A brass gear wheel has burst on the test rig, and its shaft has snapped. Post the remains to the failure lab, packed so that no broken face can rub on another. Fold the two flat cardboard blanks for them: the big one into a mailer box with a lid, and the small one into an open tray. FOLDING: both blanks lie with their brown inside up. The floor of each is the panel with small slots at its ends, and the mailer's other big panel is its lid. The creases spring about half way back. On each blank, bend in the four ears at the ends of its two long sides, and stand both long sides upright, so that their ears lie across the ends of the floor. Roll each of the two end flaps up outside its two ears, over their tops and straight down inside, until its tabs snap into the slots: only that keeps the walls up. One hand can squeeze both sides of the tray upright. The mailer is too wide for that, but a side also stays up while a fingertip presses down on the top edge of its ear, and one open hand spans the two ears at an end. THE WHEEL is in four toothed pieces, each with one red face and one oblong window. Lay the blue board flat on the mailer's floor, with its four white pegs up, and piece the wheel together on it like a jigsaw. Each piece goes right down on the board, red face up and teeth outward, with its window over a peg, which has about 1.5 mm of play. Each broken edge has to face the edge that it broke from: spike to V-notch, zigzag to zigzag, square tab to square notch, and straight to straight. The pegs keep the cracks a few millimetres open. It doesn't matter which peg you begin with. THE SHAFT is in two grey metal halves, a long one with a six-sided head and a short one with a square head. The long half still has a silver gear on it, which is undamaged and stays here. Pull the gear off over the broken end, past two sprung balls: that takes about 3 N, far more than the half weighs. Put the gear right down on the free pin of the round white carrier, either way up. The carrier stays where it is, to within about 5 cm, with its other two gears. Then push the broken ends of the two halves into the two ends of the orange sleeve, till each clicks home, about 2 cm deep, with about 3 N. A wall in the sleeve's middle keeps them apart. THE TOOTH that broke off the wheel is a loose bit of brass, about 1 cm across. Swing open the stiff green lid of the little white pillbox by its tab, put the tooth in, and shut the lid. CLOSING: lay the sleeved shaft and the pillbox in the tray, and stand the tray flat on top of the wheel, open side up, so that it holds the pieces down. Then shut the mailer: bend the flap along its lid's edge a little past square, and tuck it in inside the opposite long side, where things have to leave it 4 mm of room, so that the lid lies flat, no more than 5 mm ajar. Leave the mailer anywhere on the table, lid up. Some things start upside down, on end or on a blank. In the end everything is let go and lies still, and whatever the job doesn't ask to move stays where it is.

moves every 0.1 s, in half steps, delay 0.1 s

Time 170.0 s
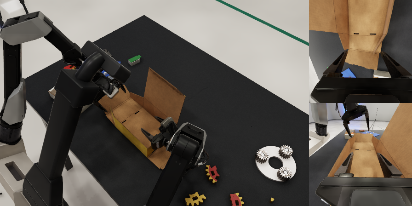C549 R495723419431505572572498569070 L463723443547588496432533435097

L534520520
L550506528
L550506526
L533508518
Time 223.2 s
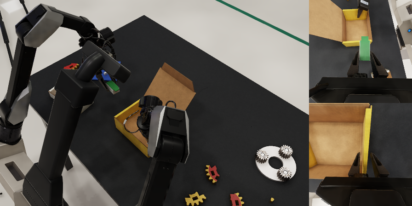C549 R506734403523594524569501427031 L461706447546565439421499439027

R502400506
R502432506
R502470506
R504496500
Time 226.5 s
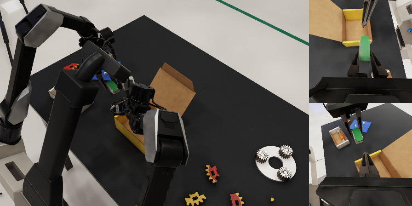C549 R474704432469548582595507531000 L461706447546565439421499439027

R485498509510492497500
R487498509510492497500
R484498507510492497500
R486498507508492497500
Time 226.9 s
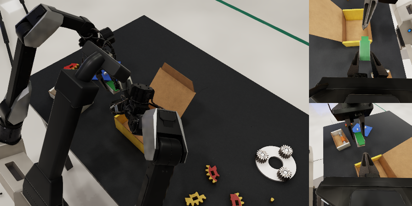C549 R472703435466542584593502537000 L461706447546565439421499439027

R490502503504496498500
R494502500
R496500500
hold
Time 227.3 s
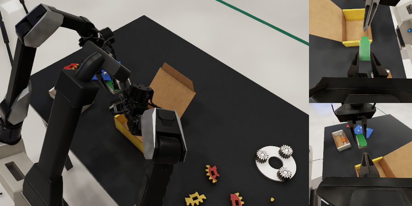C549 R470703435464540584592500539000 L461706447546565439421499439027

hold
R493504513498500498500
R488508525496502498500
R482506531
R478508530
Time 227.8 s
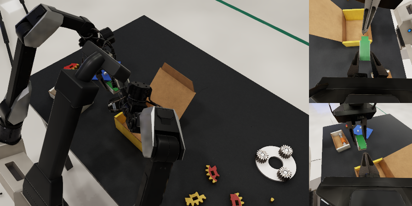C549 R469703438466541584593499538000 L461706447546565439421499439027

R483492519
R489476511
R493464509
R497454510
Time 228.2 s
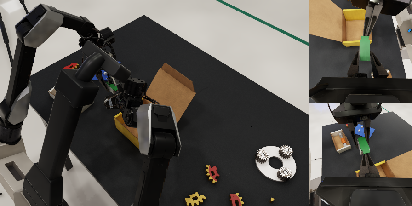C549 R466704441466544583592500538000 L461706447546565439421499439027

R495450514
R493452517
R490458521
R488464523
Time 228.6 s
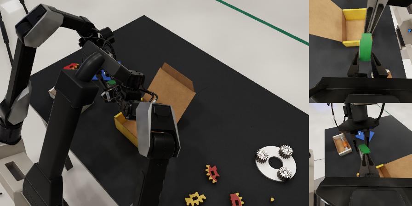C549 R465696443465544583592500539000 L461706447546565439421499439027

R484470525
R482476525
R487484517
R493492509
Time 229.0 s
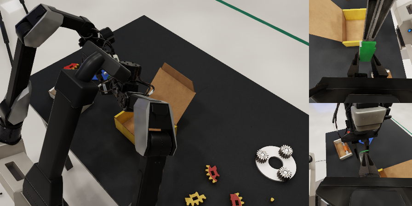C549 R462691447466543584592499538000 L461706447546565439421499439027

R498498502
R502494494
R505490486
R507488483
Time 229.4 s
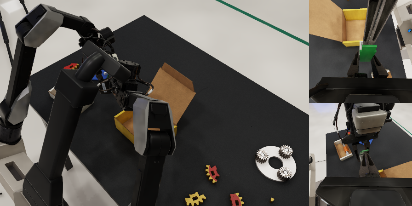C549 R462691448466542584592499538000 L461706447546565439421499439027

R509482485
R509482485
R507486485
R509486487
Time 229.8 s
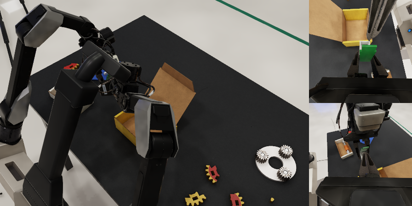C549 R462690445465543583592500539000 L461706447546565439421499439027

R507486491
R506488496
R502492498
R502496498
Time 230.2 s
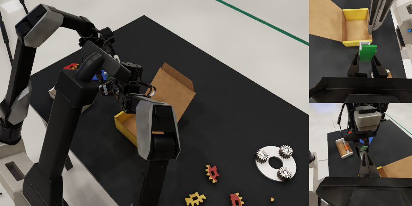C549 R463689443465542584592500538000 L461706447546565439421499439027

R502496498
R502494498
R502494500
hold
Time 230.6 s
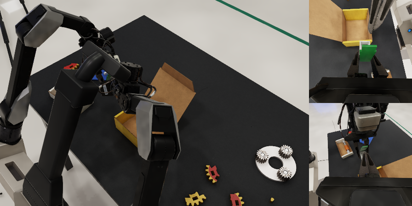C549 R463689443465542584592500538000 L461706447546565439421499439027

hold
hold
R525508484494504500530
R548516468488508501530
R565518459484508503520
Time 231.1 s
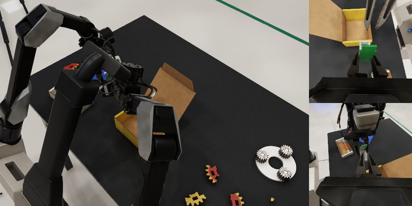C549 R466690441466544583593501537018 L461706447546565439421499439027

R542506473492504503500
R542504473492506503500
R547512464488506503500
R561518459486508503500
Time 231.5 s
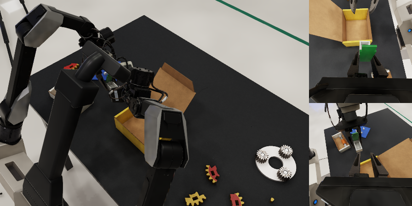C549 R475693435469551581595506532029 L461706447546565439421499439027

R561514459486510503500
R563514457486510503500
R561514457488508503500
R561514457486508503500
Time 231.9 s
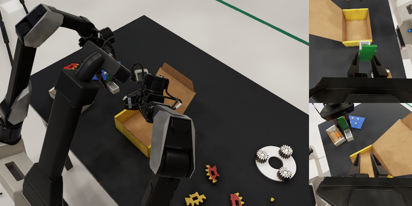C549 R486696428473557577596510526029 L461706447546565439421499439027

R561516457486510503500
R561514457486510503500
R561516457486510503500
R561516457488510501500
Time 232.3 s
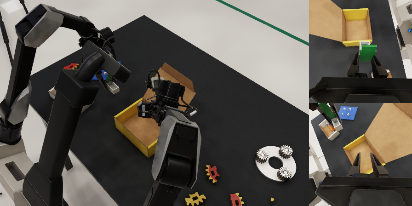C549 R499700419477565572597515518029 L461706447546565439421499439027

R559518457488510501500
R557518458486510501500
R559516457486510501500
R559516459488510501500
